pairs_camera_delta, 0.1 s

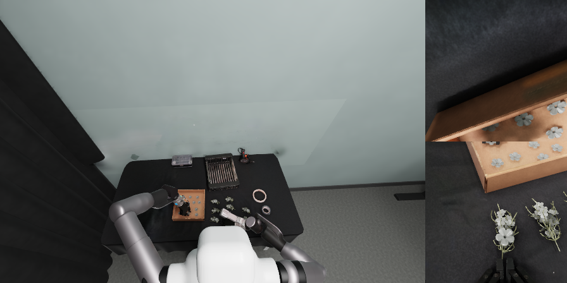R 55 526 1211, -68 23 69, 38 -70 60, 3. L -163 481 1251, 25 71 66, 41 -69 59, 19. Camera 1277, -1 -65 -76

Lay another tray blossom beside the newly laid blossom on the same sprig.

R: position x=+0 y=+0 z=+0 grip=-3 | L: position x=+8 y=-16 z=-21 rotation rx=+0.0 ry=-0.3 rz=+0.0 grip=-7
